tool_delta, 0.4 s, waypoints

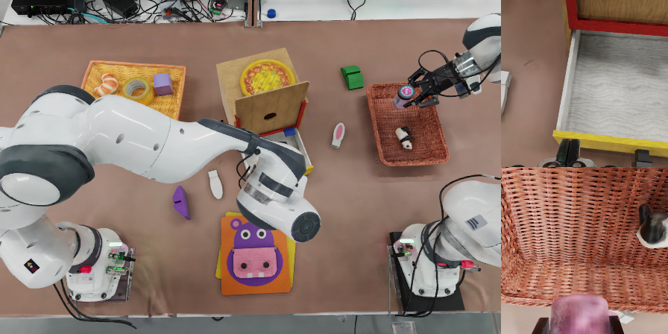R 534 898 596, -62 78 -7, 16 3 -99, 48. L 34 896 282, -22 81 54, 92 0 38, 0. Camera 1034, -1 94 35, 100 1 0

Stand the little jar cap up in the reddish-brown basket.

R550475516507490513460 L447545509495517504501
